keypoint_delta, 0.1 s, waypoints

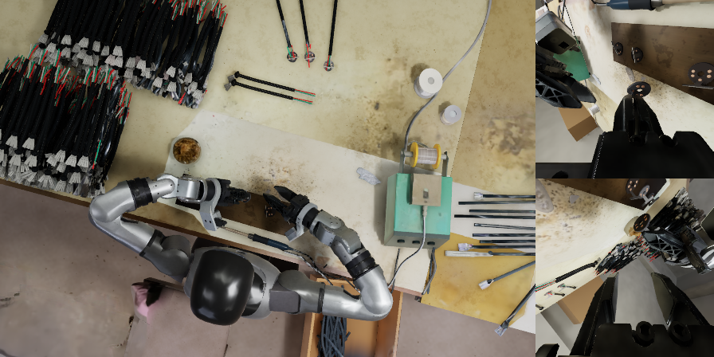R 6 1323 105, -75 38 54, -64 -61 -46, 38. L -62 1358 101, 72 69 -3, -67 72 18, 1. Camera 1452, 0 99 10, 100 0 0

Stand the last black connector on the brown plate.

R531494488519525496517499532 L549503466438538532438554532
